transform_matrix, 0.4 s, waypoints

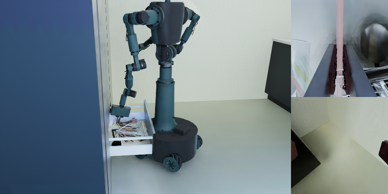R 668 -418 459, 81 -3 -59, -4 -100 1, 86. L 309 325 18, 19 16 -97, -63 -74 -25, 5. Base. Camera -980 1770 943, 54 -77 -34, -82 -57 0
right matrix: 0.589 -0.036 0.808 0.668 -0.016 -0.999 -0.033 -0.418 0.808 0.007 -0.589 0.459; gripper: 0.086
left matrix: 0.752 -0.632 0.188 0.309 -0.658 -0.735 0.162 0.325 0.036 -0.245 -0.969 0.018; gripper: 0.005
base: 0.000 0.000 0.000

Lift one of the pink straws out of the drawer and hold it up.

right matrix: 0.588 -0.036 0.808 0.668 -0.016 -0.999 -0.033 -0.418 0.809 0.006 -0.588 0.459
left matrix: 0.751 -0.614 0.242 0.314 -0.651 -0.750 0.116 0.320 0.110 -0.245 -0.963 0.031
base: 0.000 0.000 -0.001
